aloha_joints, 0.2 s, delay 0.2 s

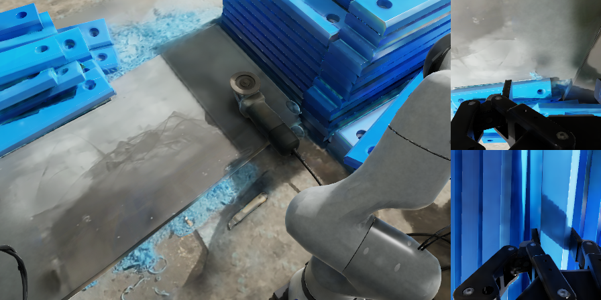R joints -68 39 -31 -112 77 75 -62, 199 -765 127, 94 28 -21, 20 5 98, 34. L joints 2 -64 8 -162 4 125 8, 343 316 365, 46 -1 -89, 3 100 1, 88. Camera -86 37 937, 48 -29 -83, -52 -86 0
[0.028, -1.124, 0.132, -2.823, 0.072, 2.176, 0.135, 1.00, -1.180, 0.685, -0.548, -1.952, 1.342, 1.302, -1.090, 0.39]

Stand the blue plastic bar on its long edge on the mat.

[0.028, -1.124, 0.132, -2.823, 0.072, 2.176, 0.135, 1.00, -1.156, 0.639, -0.566, -1.995, 1.328, 1.334, -1.084, 0.00]
